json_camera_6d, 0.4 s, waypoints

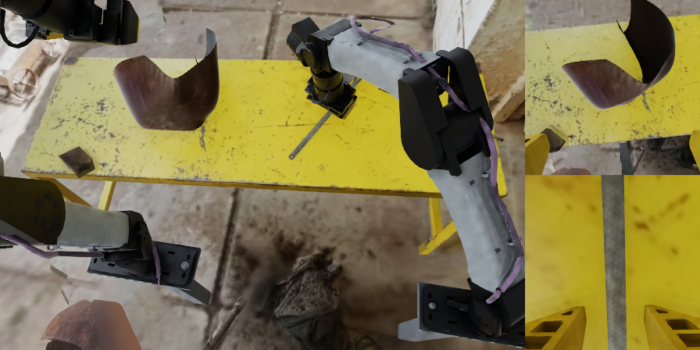R 162 -159 851, 25 22 94, 77 54 -34, 38. L -252 -221 567, 16 -6 99, 98 11 -15, 94. Camera 718, -8 -44 -89
{"right": {"position": [0.162, -0.159, 0.851], "rotation": [0.584, -0.811, 0.037, 0.772, 0.540, -0.335], "gripper": 0.038}, "left": {"position": [-0.252, -0.221, 0.567], "rotation": [0.097, -0.992, -0.077, 0.983, 0.108, -0.149], "gripper": 0.094}}

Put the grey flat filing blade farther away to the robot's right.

{"right": {"position": [0.162, -0.157, 0.854], "rotation": [0.584, -0.811, 0.038, 0.772, 0.540, -0.335], "gripper": 0.000}, "left": {"position": [-0.252, -0.221, 0.567], "rotation": [0.097, -0.992, -0.077, 0.983, 0.108, -0.149], "gripper": 0.094}}
